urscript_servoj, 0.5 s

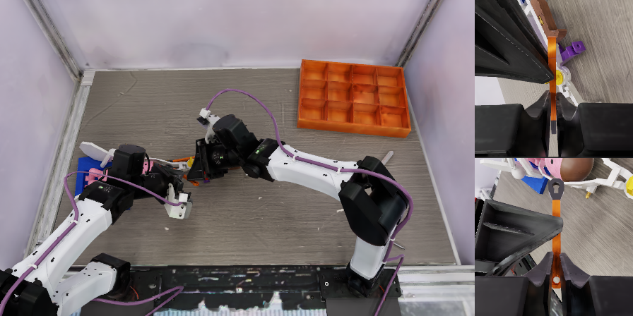R joints 50 103 72 -6 -20 37, 250 117 150, 21 80 -56, 48 -58 -66, 9. L joints -20 58 35 -23 32 95, 256 149 135, 37 -70 -61, -63 29 -72, 6. Camera -162 -9 962, 49 1 -87, -1 -100 -2
servoj([0.8682, 1.7983, 1.2631, -0.1126, -0.3569, 0.6435]) # right
rq_move(230) # right
servoj([-0.3434, 1.0085, 0.6032, -0.4047, 0.5609, 1.6520]) # left
rq_move(239) # left

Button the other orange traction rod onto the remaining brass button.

servoj([0.8682, 1.7983, 1.2634, -0.1114, -0.3550, 0.6437]) # right
rq_move(187) # right
servoj([-0.3394, 1.0080, 0.6042, -0.4124, 0.5699, 1.6632]) # left
rq_move(255) # left
